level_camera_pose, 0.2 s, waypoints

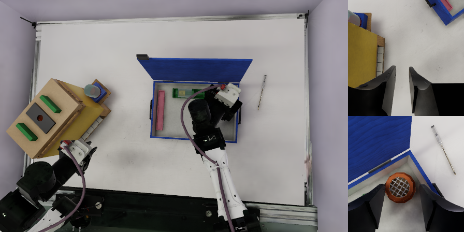R 76 807 112, 50 49 71, 83 -2 -56, 56. L -355 673 -57, 38 66 64, 78 14 -61, 21. Camera 896, -13 99 5, 99 13 0
R519702278550549571583498444056 L411668236538566564578514439021

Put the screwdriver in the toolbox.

R524689275549548573583499445038
